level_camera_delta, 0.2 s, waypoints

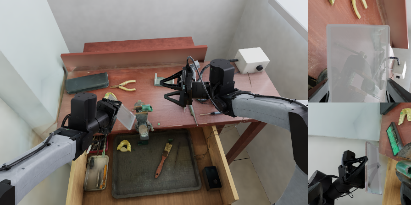R 41 518 436, -97 17 17, 19 97 11, 85. L -138 589 398, 33 57 75, 37 -81 45, 58. Camera 727, 0 81 59, 100 0 0

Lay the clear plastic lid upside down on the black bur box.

R503491505502502500501 L473511519489502520490
